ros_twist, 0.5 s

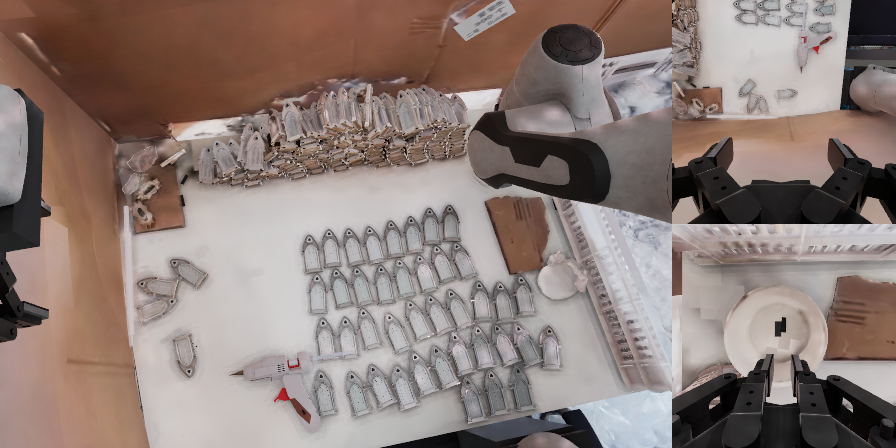R 557 -334 101, 4 -9 -100, -100 0 -4, 17. L 358 274 511, -4 2 -100, -100 0 4, 85. Camera 215 44 901, 31 -6 -95, -19 -98 0

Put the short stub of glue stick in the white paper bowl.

right_twist: {linear: {x: -0.085, y: 0.280, z: -0.007}, angular: {x: 0.12, y: 0.02, z: 0.03}}
right_gripper: {position: 0.041}
left_twist: {linear: {x: 0.000, y: 0.000, z: 0.000}, angular: {x: 0.00, y: 0.00, z: 0.00}}
left_gripper: {position: 0.085}
